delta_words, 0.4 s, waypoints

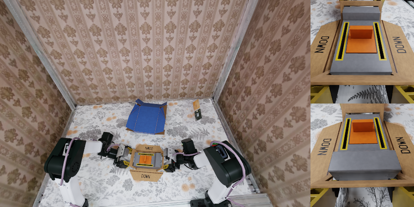R 42 862 329, -87 48 8, 9 1 100, 61. L -156 862 345, 88 46 -8, -8 -1 -100, 60. Camera 896, -1 74 67, 100 1 0

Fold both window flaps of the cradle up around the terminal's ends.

R up 1 away 1 tipaway 0 close 1 L up 1 away 3 tipaway 1 open 1
